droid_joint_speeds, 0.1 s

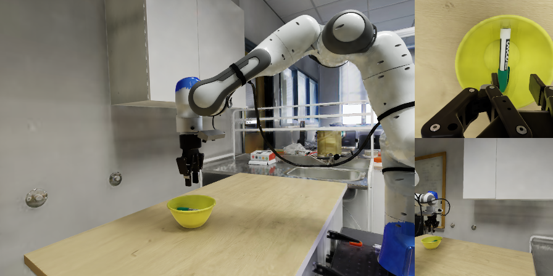R joints 12 15 8 -107 -3 123 13, 586 196 149, 0 0 -100, -14 99 1, 42. Camera 63 804 340, 59 -80 -5, -80 -59 -4

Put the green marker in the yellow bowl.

[-0.02, -0.01, 0.02, -0.01, -0.01, 0.00, 0.01, 0.52]
